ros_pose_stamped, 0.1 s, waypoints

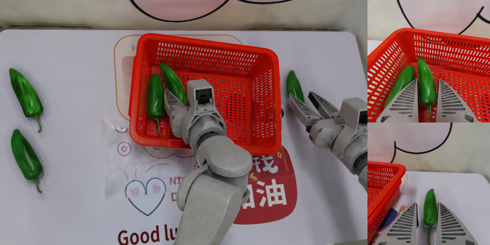R 526 -351 61, 77 0 -64, 0 -100 -1, 48. L 586 -44 34, 69 1 -73, 2 -100 1, 47. Camera 328 129 799, 23 -21 -95, -17 -97 18
right_pose: {position: {x: 0.5258, y: -0.3513, z: 0.0607}, orientation: {x: -0.906, y: 0.003, z: -0.424, w: 0.002}}
right_gripper: {position: 0.0479}
left_pose: {position: {x: 0.5860, y: -0.0440, z: 0.0336}, orientation: {x: -0.929, y: -0.012, z: -0.369, w: 0.001}}
left_gripper: {position: 0.0475}

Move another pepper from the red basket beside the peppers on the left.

right_pose: {position: {x: 0.5258, y: -0.3509, z: 0.0604}, orientation: {x: -0.908, y: 0.002, z: -0.419, w: 0.001}}
right_gripper: {position: 0.0493}
left_pose: {position: {x: 0.5860, y: -0.0440, z: 0.0337}, orientation: {x: -0.931, y: -0.008, z: -0.365, w: 0.002}}
left_gripper: {position: 0.0402}
